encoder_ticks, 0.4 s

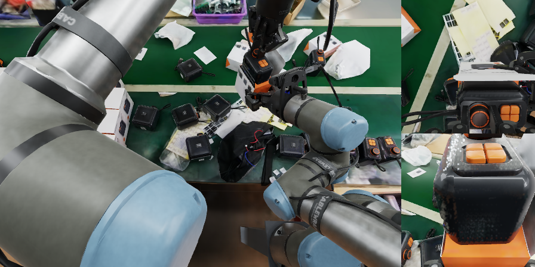R joints -52 -75 -150 8 80 7, 461 -152 225, 75 34 -57, 42 -91 1, 61. L joints -118 -112 -60 -100 92 36, 502 -132 343, -2 2 -100, -90 -43 1, 25. Camera 76 8 752, 40 2 -92, 2 -100 -2
1456,1192,346,2143,2955,2132,61,705,776,1363,909,3091,2460,25

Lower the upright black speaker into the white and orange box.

1456,1192,346,2143,2955,2132,20,705,782,1314,953,3091,2460,0
